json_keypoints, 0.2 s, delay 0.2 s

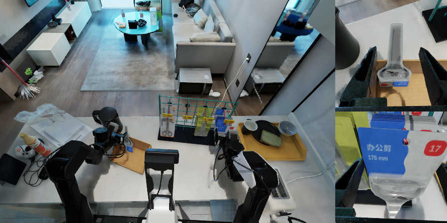R 440 -312 283, 98 -5 -18, -5 -100 0, 83. L 439 261 225, 84 -27 -47, -31 -95 -1, 48. Camera -43 -19 1051, 62 2 -79, 6 -100 1
{"right": {"points": [321.8, -306.0, 305.1, 442.3, -260.4, 283.1, 436.9, -363.7, 282.9]}, "left": {"points": [338.1, 293.3, 282.0, 428.4, 228.7, 225.1, 449.3, 293.5, 225.6]}}

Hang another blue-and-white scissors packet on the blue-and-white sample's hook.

{"right": {"points": [321.7, -305.9, 305.1, 441.1, -280.6, 283.0, 437.9, -343.2, 283.0]}, "left": {"points": [340.5, 290.7, 283.1, 431.0, 226.0, 226.7, 451.9, 290.5, 227.0]}}
